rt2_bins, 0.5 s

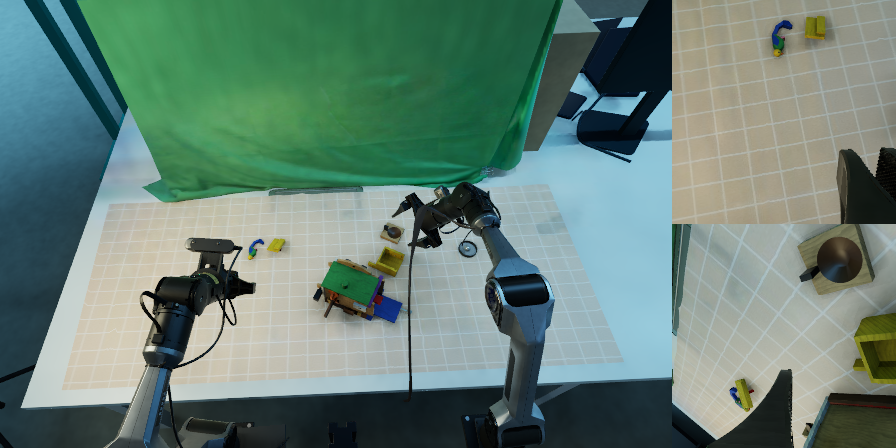R 478 -143 122, 21 52 -82, -75 -45 -48, 78. L 277 260 253, 54 -7 -84, -14 -99 0, 15. Camera -112 33 1027, 56 0 -83, -2 -100 -2

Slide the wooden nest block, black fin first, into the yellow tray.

0 137 123 124 151 165 72 54 128 128 128 128 128 128 215
